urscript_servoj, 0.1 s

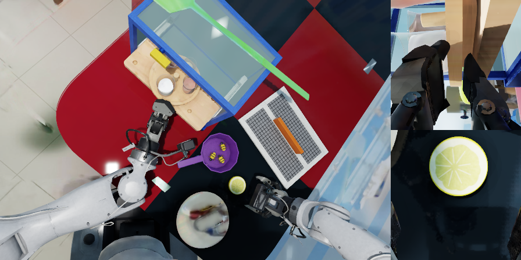R joints -67 23 13 -121 -52 -17 -11, 173 -366 76, 24 48 -85, 89 -46 0, 92. L joints 59 -77 -13 -84 156 13 -50, 445 -70 144, 93 -36 1, 1 0 -100, 10. Camera 297 3 846, 10 -22 -97, -2 -97 22
servoj([-1.1663, 0.4076, 0.2249, -2.1092, -0.9075, -0.3015, -0.1862]) # right
rq_move(61) # right
servoj([1.0319, -1.3494, -0.2232, -1.4653, 2.7218, 0.2317, -0.8662]) # left
rq_move(234) # left

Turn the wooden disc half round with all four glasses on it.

servoj([1.0719, -1.5203, -0.2317, -1.3418, 2.7979, 0.2084, -1.0512]) # left
rq_move(255) # left
